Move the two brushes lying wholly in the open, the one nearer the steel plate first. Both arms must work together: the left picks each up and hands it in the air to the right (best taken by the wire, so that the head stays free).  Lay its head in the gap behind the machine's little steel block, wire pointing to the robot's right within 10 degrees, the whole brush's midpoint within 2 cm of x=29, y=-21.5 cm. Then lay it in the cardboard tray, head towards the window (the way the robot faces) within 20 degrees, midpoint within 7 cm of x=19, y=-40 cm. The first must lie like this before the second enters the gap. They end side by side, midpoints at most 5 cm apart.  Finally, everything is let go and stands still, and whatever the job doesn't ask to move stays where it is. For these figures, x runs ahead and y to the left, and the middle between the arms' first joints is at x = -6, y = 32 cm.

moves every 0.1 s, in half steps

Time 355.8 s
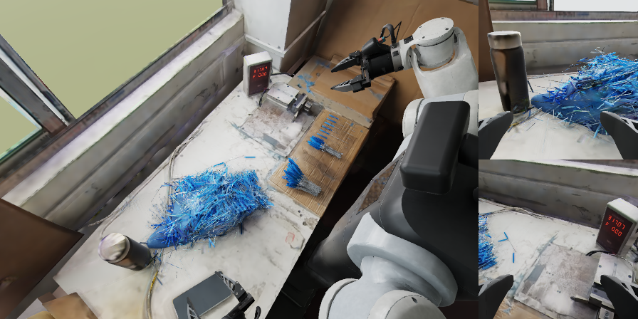C561 R573638398420558515520502598083e654640329 L476671255439528574577500563082e588625191

R498500500e500498504
R488500499498494498500e504492516
R475502497498486498500e508484533
R467506496496482497500e510474545
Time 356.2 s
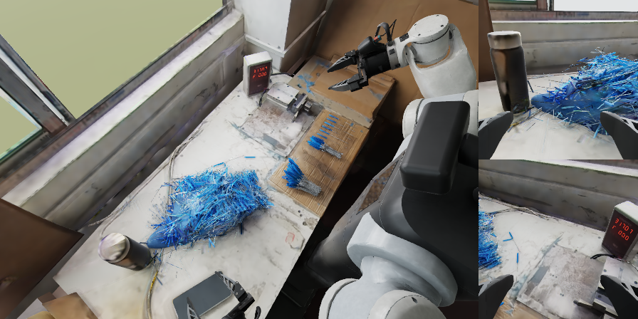C561 R570638397420559510514503599083e655638333 L476671255439528574577500563082e588625191

R459510497493478493500e509466559
R451514494493474491500e507456574
R446520491491472489500e502448580
R444526485488470485500e495440587
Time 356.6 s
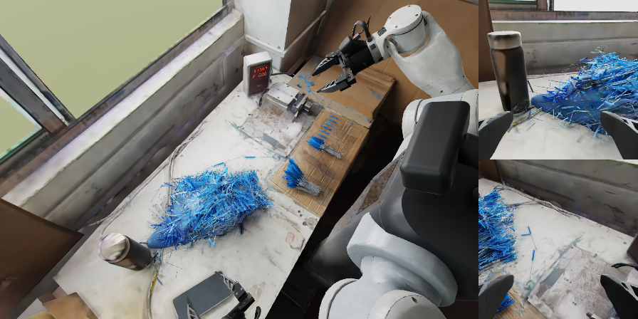C561 R561640396423563494498507600083e656630346 L476671255439528574577500563082e588625191

R445534483488470481500e485432593
R447542482487470477500e475426594
R453548482485472474500e465420593
R460554483486476471500e455418588
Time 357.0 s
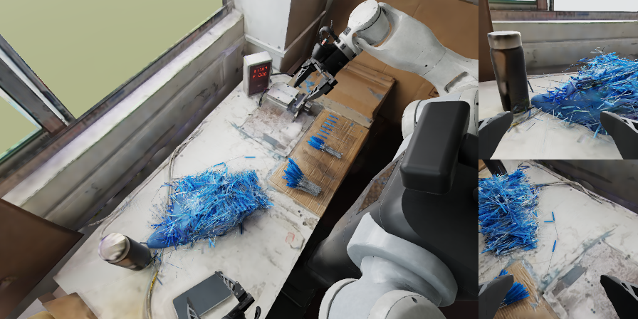C561 R548649392439573469477520595083e650613367 L476671255439528574577500563082e588625191

R468560486490478469500e443418580
R474562489492480467500e432420573
R481562494494484467500e425422564
R490560501498488466500e420426552
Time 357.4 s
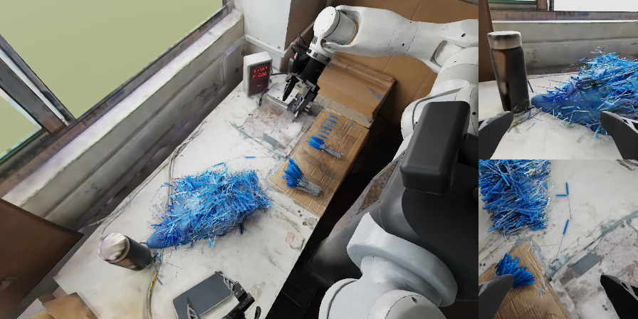C561 R543660389462583459470531590083e636596382 L476671255439528574577500563082e588625191

R495558505500490468500e417434543
R499550512502492469500e417438532
R500542518507494473500e420446524
R500538520507494477500e428456517
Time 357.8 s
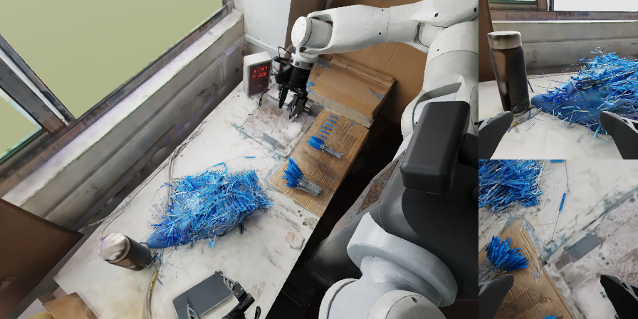C561 R542669391480589459472535589083e621585388 L476671255439528574577500563082e588625191

R504532520507496479500e435464510
R504524518508498483500e446472507
R504516514504498487500e460480503
R501510510503498494500e476490501
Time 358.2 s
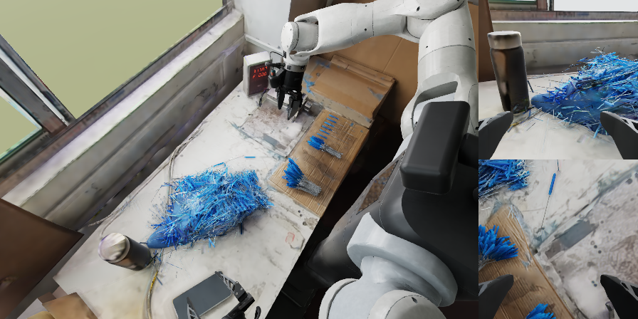C561 R542674394492592462474534590083e610579389 L476671255439528574577500563082e588625191

R500504504e490498501
hold
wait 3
L502496516496504502500
L504494532494510503500
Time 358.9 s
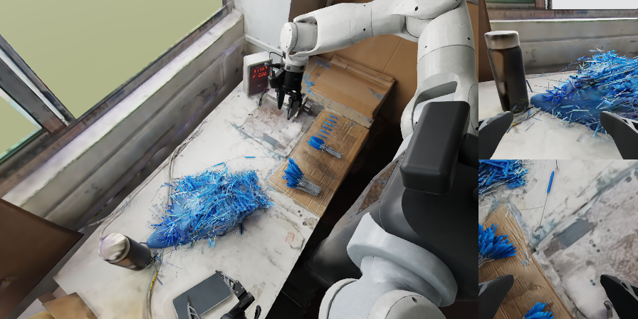C561 R542674395493593463474534590083e609579389 L476671257440529575579502562082e587625190

L507486554489520505500
L508484565483528510500
L509478569481532512500
L509480569481532510500
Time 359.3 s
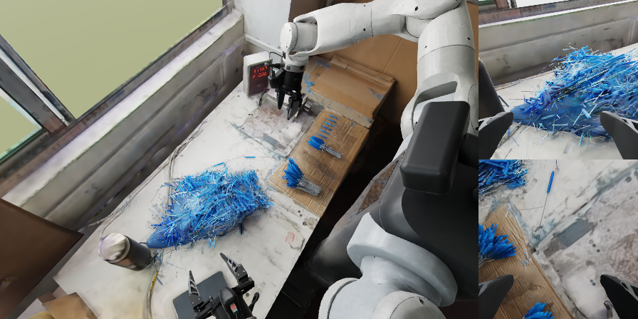C561 R542674395493593463474534590083e609579389 L478669269454536581589514544082e578628185

L511480569481532510500
L511482569481532510500
L511482569481530510500
L511482569481532510500
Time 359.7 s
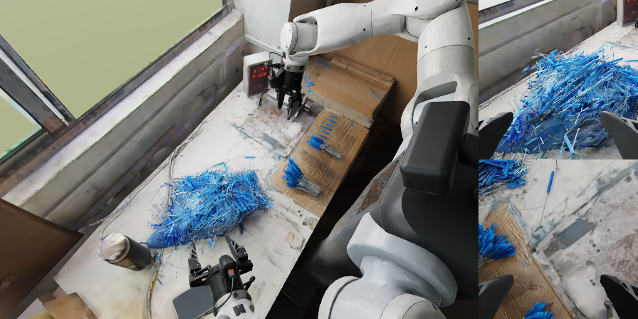C561 R542674395493593463474534590083e609579389 L479666281467545583594524524082e563631179

L513482569483532510500
L510484567481532512500
L515486569481532512500
L514488567481532512500
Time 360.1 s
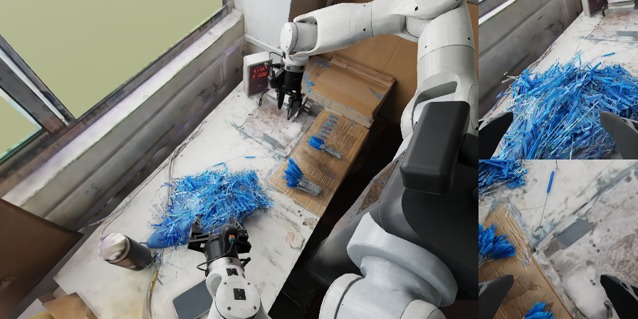C561 R542674395493593463474534590083e609579389 L483663297485556582594533494082e534633178

L514494565479532511500
L514494565479530511500
L514496563481530510500
L514496563481530510500
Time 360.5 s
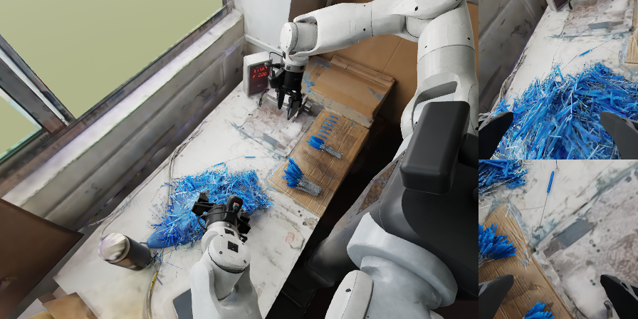C561 R542674395493593463474534590083e609579389 L486663309498566575588537471082e510630185

L514498563479530513500
L516498566481532512500
L518500566481530510500
L518502564481530510500
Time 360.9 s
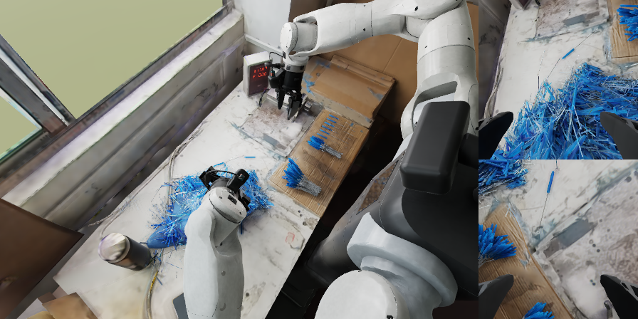C561 R542674395493593463474534590083e609579389 L491664324509578562574537444082e491634208

L520504564481530510500
L520506562481530510500
L522506562481530510500
L520506562479530511500
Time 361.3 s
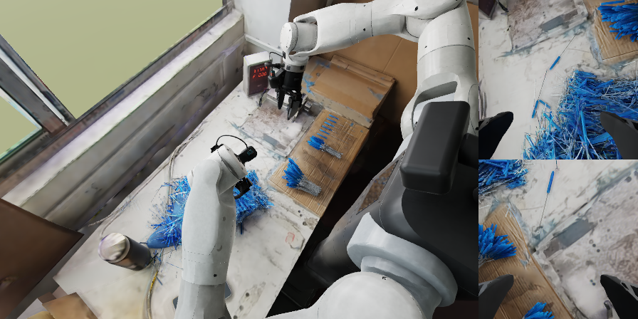C561 R542674395493593463474534590083e609579389 L496665335515585550559533426082e483633227

L520508562479530511500
L518508562479530511500e475442604
L517514558479528511500e480434601
L511516559479528513500
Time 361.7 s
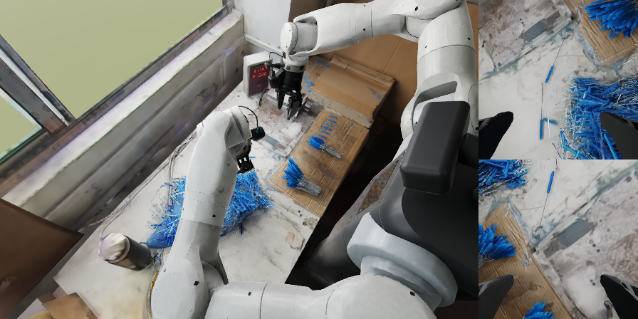C561 R542674395493593463474534590083e609579389 L502667349518594530534523409082e478622253

L517528554479530511500
L515532555479528511500
L512542547479526511500e528452593
L512546545481528510500e535450588
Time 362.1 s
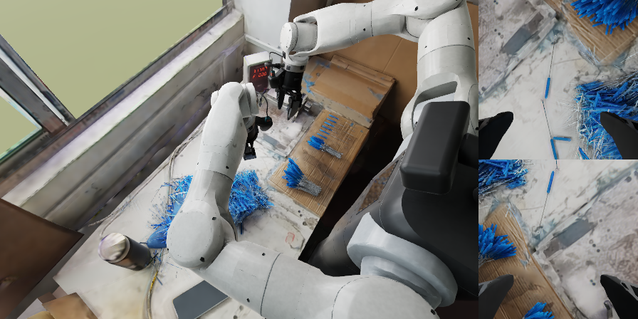C561 R542674395493593463474534590083e609579389 L507674360516598513511511401082e484615273

L502552536485520510500
L505550528489512507500
L502538516493508505500
L505532511e517486524
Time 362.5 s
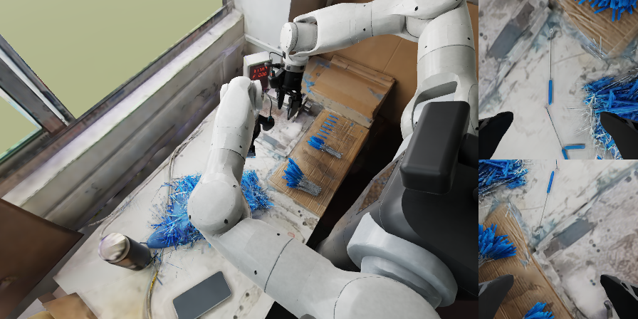C561 R542674395493593463474534590083e609579389 L508682365512599505501504400082e490613283

L503532510e510484517
L497526508
L499522506
L502516504
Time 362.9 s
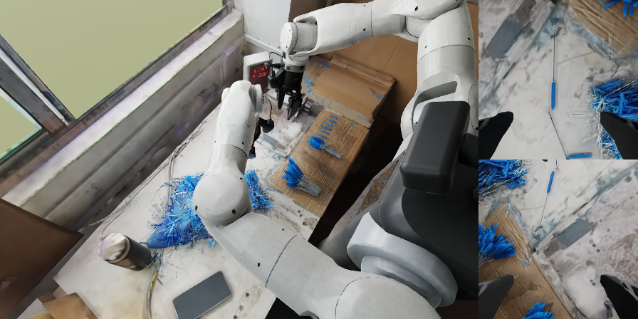C561 R542674395493593463474534590083e609579389 L509688366512599504501504400082e492611285

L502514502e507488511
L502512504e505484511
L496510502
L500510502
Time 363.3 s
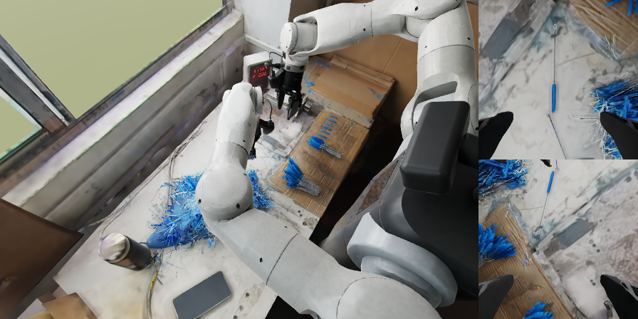C561 R542674395493593463474534590083e609579389 L509690367512599504501504400082e493610287

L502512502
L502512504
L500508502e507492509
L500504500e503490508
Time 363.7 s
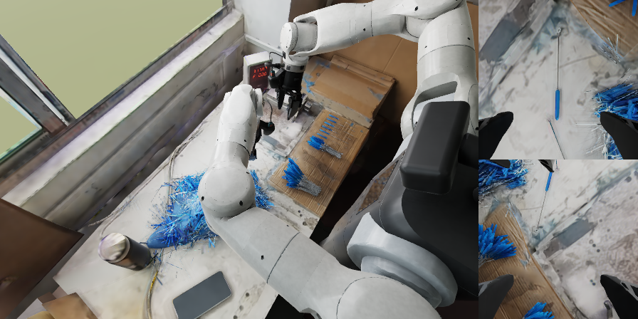C561 R542674395493593463474534590083e609579389 L510692367512599504501504400082e493610287

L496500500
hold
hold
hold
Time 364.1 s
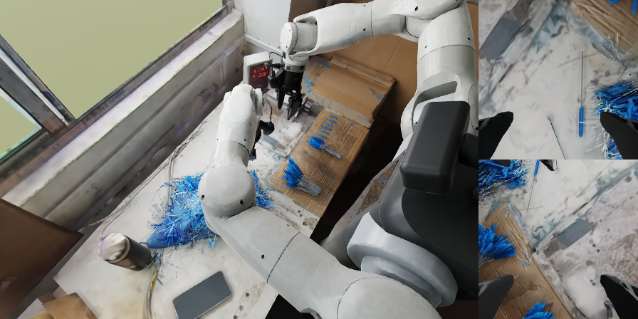C561 R542674395493593463474534590083e609579389 L510692367512599504501504400082e493609287

hold
L489506491498500500460
L480512484498500500460
L466524470496500500460
